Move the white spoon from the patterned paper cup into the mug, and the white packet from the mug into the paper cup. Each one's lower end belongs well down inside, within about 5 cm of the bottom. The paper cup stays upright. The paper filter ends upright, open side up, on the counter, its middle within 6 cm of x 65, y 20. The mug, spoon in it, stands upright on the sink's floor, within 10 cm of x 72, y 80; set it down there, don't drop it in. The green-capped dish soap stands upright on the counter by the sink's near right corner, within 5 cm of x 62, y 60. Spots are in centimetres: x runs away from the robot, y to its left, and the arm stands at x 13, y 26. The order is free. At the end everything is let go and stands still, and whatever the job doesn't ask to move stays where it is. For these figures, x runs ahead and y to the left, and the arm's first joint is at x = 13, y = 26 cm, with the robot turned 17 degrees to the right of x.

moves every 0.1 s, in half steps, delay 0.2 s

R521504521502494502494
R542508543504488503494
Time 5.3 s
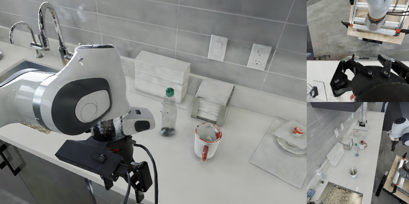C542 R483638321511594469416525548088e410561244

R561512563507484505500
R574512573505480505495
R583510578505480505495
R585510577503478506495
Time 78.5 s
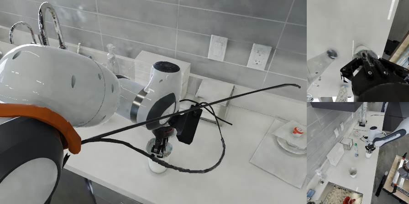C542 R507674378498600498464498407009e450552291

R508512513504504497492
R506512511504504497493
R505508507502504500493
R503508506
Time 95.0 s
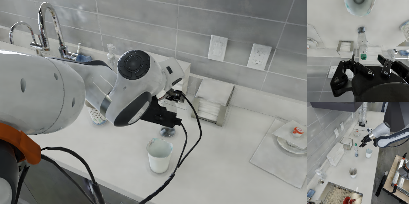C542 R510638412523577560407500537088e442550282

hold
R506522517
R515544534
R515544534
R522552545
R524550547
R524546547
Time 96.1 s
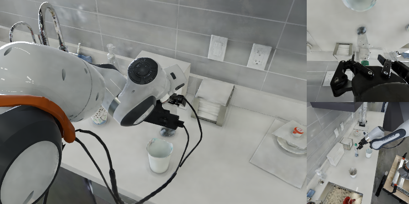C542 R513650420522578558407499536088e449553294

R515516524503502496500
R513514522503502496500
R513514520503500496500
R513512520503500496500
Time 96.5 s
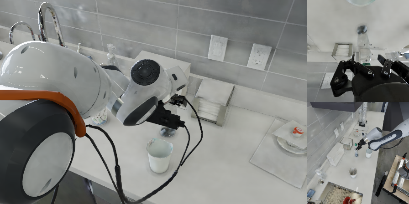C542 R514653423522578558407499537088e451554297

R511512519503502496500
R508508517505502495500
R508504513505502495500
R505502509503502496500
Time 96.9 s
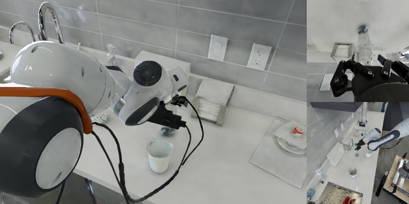C542 R515655425522578558407499536088e452555300

R505498507
R503496506
R504496503
R504498503
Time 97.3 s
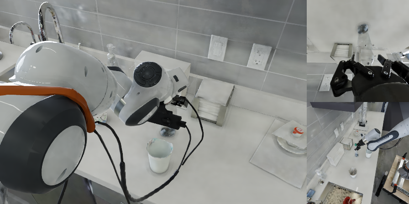C542 R516656425522578559407499536088e453556301

hold
hold
hold
hold
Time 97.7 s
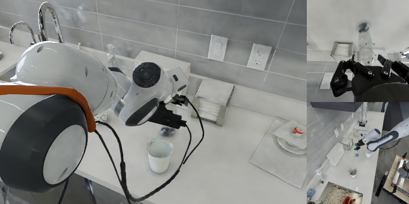C542 R516655426524577559407501536088e453556301

hold
hold
hold
hold
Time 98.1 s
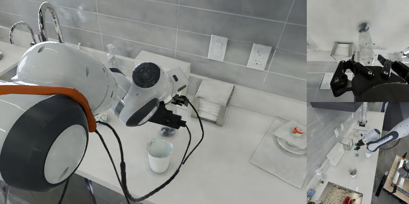C542 R516655426524577559407500537088e453556301

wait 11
R498498498500500500460
R498498498500500500460
R498498498500500500460
R500498498500500500460
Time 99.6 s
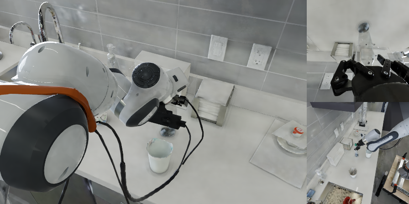C542 R516656426524577559407500537075e453556301

R500498498502500500460
R500498498500500500460
R500500498500500500460
R500500500500500500460
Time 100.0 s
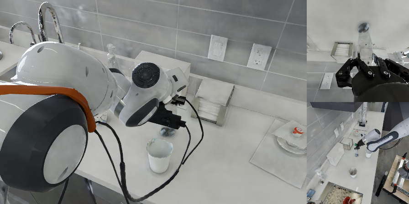C542 R516655426524577559407500537051e453556301

R500500500500500500460
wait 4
R492462499
R483424496500498500490
R454428488500494502490
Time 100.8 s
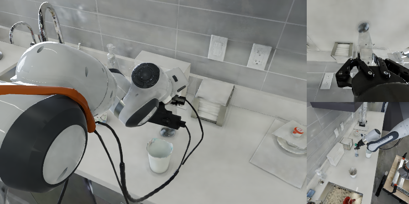C542 R516655426524577559407500537051e452555300

R424446478498492502490
R405474468497490504490
R417494471494492503490
R415504469494492503490
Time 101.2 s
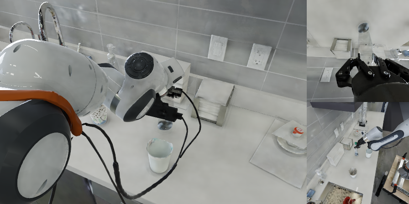C542 R509645425523576561406501534051e448553294

R415504471494490503490
R407504470496490503490
R422500476496492503490
R420498474498492502490
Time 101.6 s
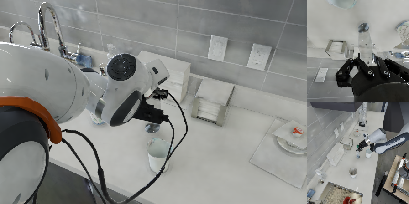C542 R497646422519577561405500530051e444551288

R418496473498492500490
R409496472498490500490
R424496478500492500490
R422494478500492500490
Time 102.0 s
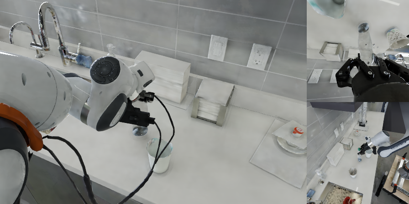C542 R484647418516578561403500526051e440550283

R420494478500492500490
R410494478500490500490
R425494482500492500490
R421492482500492500490
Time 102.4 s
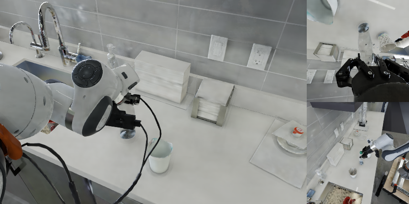C542 R472647415513578561402500521051e437550278

R419492483502492500490
R409492484502492500490
R423492486502494500490
R422490492502494498490
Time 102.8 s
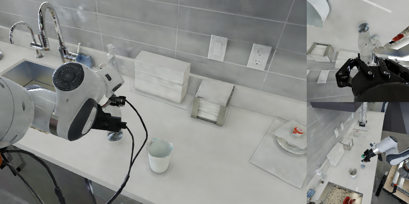C542 R462647413510578562401500517051e434550274

R421488498502492498490
R412490504502492498490
R430490505500494500490
R429492513500494500490
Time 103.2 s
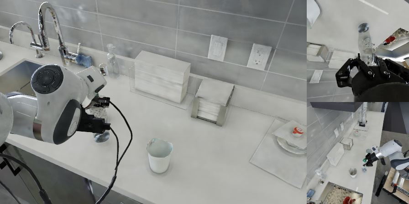C542 R447646411507578563401500512051e430550270

R428492520500492500490
R417492527500492498490
R431490529500492500490
R428490538502492500490
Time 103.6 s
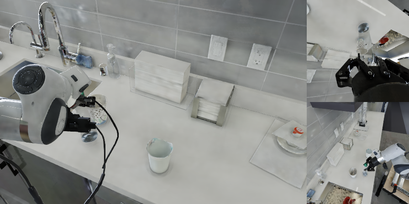C542 R435646412505577563400500508051e428550269

R427492544500492500490
R418494551500492502490
R428496550500494502490
R440512546501494504490
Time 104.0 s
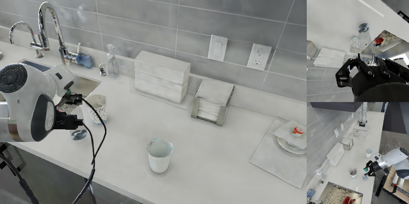C542 R424645414503577564400501503051e425551271

R455522542
R463528539
R467526537501496504490
R469520536501496506490
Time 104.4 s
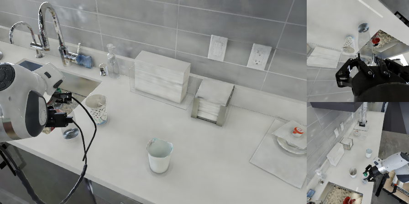C542 R417649417502577564400502501051e424551275

R472512534503496506490
R474506534503498506490
R480500531503498506490
R484500528503500506490
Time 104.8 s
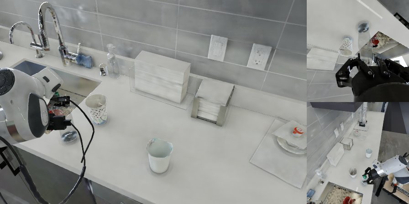C542 R414653418501577563400502499051e423551280

R488500528503500506490
R489504526503500506490
R489500526503498506490
R489496524503498506490
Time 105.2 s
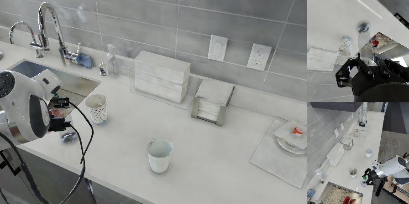C542 R413655419502578563400503500051e423552282

R489496522501498506490
R488496520501500506490
R488496520501500506490
R488496518501500506490
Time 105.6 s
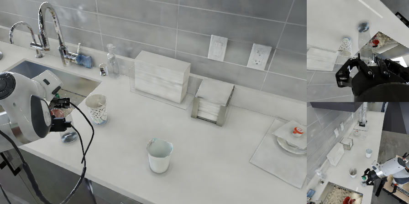C542 R413655419502577564400503499051e423552283

R490496515
R492496513
R495496509
R497496506
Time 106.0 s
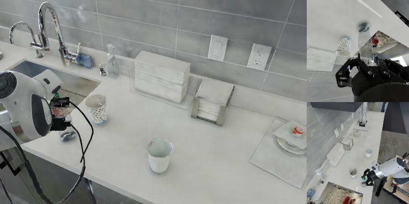C542 R412655421500577564400500499051e424552284

R500496502
R500496500
R502496498
R502496498
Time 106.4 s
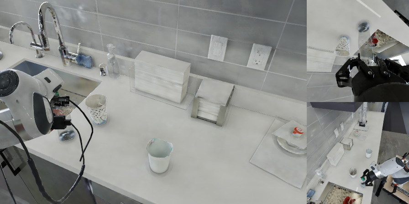C542 R412655422499577564400499499051e425552285

R504496497
R504496497
R504498497
R504498497
R504498497
R504498497
hold
R502502498
R501502496
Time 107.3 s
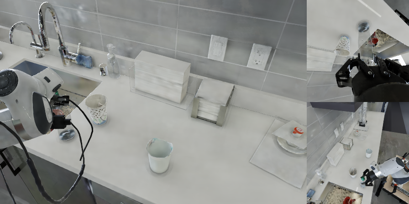C542 R412654422499577564400500499051e424552285

R499504496
R499504496
hold
hold
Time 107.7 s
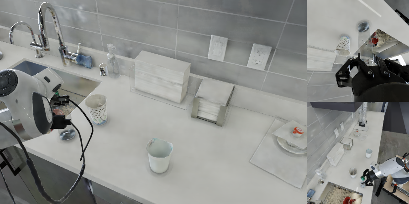C542 R412655422500577564400500499051e424552285

hold
R500500500500500500537
R500500500500500500537
R500500500500500500537
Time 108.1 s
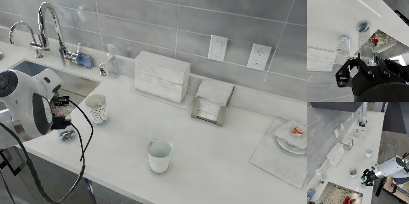C542 R412655422500577564400500499051e424552285

R500500500500500500530
R500500500500500500521
R500500500500500500512
hold
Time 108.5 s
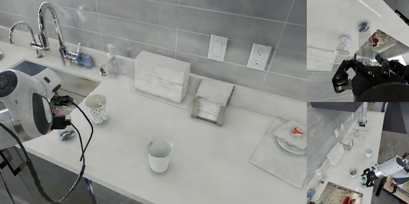C542 R412655422500577564400500499084e424552285

hold
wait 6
R500482484
R499476478
R500452458
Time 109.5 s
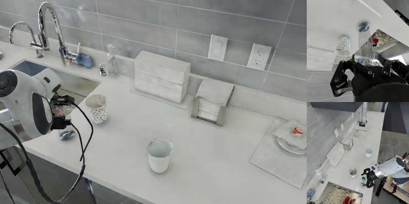C542 R412654421500577564400500499088e424552283

R502438441
R504424427497498496500
R503416419497496494500
R506416412497496494500
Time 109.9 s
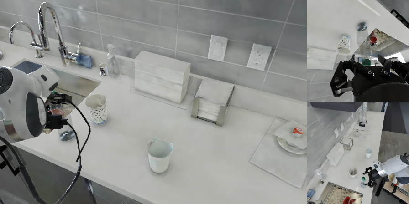C542 R411646416499576565400498500088e425551274

R507444430495496495500
R510472450495496495500
R508500471493496495500
R508514485493496495500
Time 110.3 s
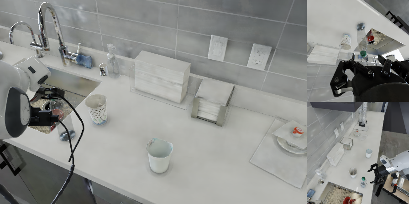C542 R411634407499575566400498501088e424552259

R507518493494496497500
R505518495494496497500
R504512497494496499500
R502508500
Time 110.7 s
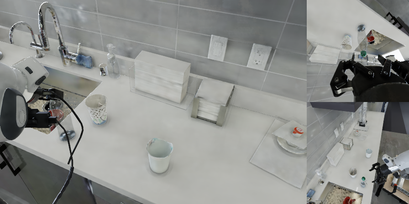C542 R412635406500576565400499500088e424553255

R498504502
R497502504
R495500505
R495498505
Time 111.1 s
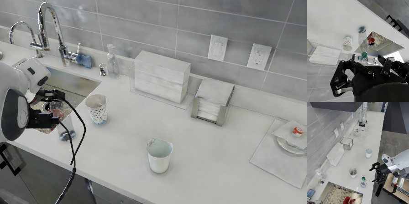C542 R413636405500577564400500499088e424553255

R495498505
R497496504
hold
hold
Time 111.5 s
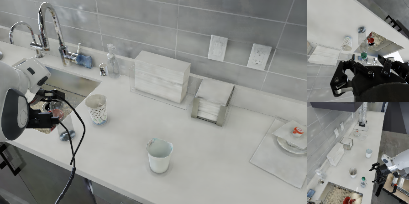C542 R412636405499577564400500499088e425553256

hold
hold
hold
hold
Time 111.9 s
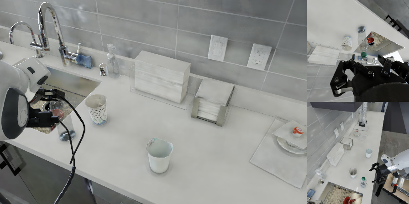C542 R412636406499577564400499499088e425553256

hold
hold
hold
hold
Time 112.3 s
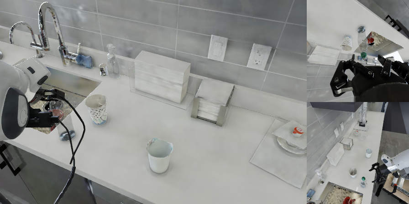C542 R412636406499577564400499499088e425553256

hold
hold
hold
hold
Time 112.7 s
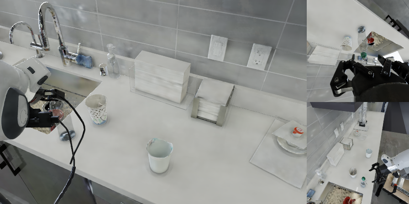C542 R412636406499577564400499499088e425553256

hold
hold
hold
hold
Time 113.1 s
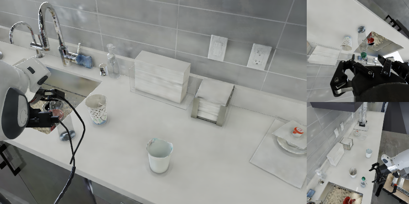C542 R412636406499577564400499499088e425553256

done
